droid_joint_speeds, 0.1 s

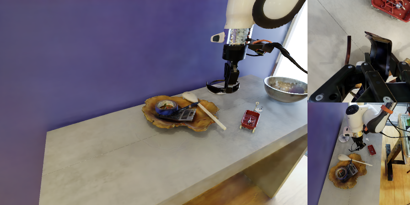R joints -9 22 32 -124 -12 139 -16, 491 224 132, -10 5 -99, -73 67 11, 31. Camera 136 757 436, 74 -41 -54, -50 -87 -2

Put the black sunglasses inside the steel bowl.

[-0.24, -0.23, 0.00, -0.32, 0.15, 0.17, -0.33, 1.00]
